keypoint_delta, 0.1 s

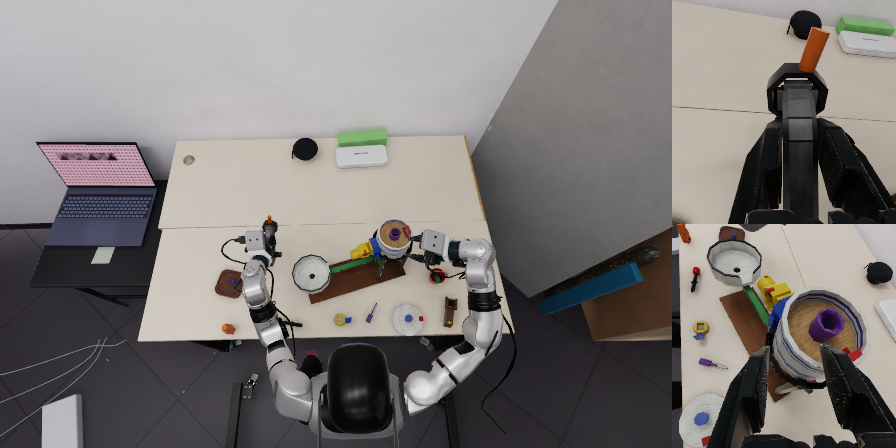R 186 819 329, -76 57 30, 22 -20 95, 38. L -217 937 415, 6 45 89, 99 -16 1, 22. Camera 1116, -1 90 44, 100 1 0

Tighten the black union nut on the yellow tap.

R483500503501505486497502495 L507481497516487500540484508
